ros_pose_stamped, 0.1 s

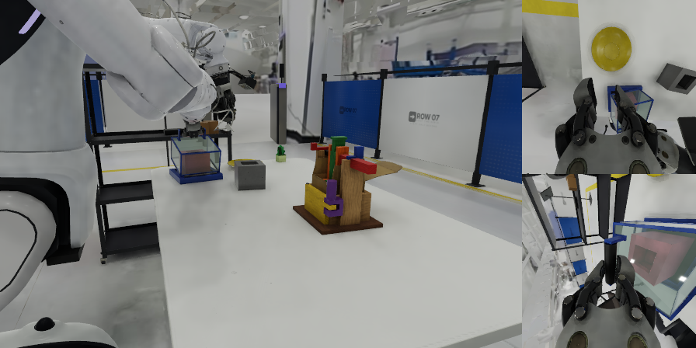R 320 314 144, 9 87 -48, 6 -48 -87, 20. L 464 392 175, 27 -2 -96, 11 -99 5, 30. Camera 161 -746 267, 33 91 -24, 94 -34 0
right_pose: {position: {x: 0.3195, y: 0.3141, z: 0.1435}, orientation: {x: -0.859, y: -0.003, z: -0.057, w: 0.509}}
right_gripper: {position: 0.0197}
left_pose: {position: {x: 0.4643, y: 0.3924, z: 0.1750}, orientation: {x: 0.989, y: 0.056, z: 0.133, w: 0.018}}
left_gripper: {position: 0.0305}

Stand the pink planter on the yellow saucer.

right_pose: {position: {x: 0.3259, y: 0.2828, z: 0.1524}, orientation: {x: -0.860, y: -0.002, z: -0.058, w: 0.507}}
right_gripper: {position: 0.0000}
left_pose: {position: {x: 0.4644, y: 0.3923, z: 0.1751}, orientation: {x: 0.989, y: 0.055, z: 0.133, w: 0.018}}
left_gripper: {position: 0.0309}
